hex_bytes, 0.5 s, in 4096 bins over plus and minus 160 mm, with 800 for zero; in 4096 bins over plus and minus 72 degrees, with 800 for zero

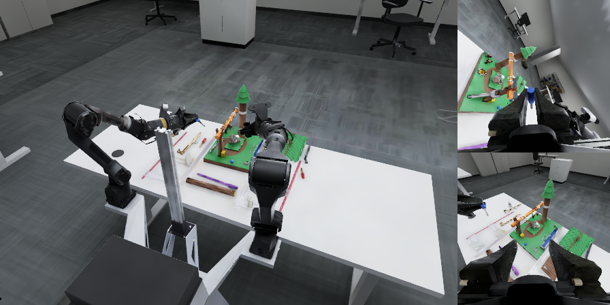R 90 644 964, -28 52 81, 94 -1 33, 60. L -148 665 1067, 82 12 56, 32 -91 -27, 12. Camera 926, 0 62 78, 100 1 0

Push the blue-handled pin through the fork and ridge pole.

7FD80080780080080065F91B445A388BE90756DFFF
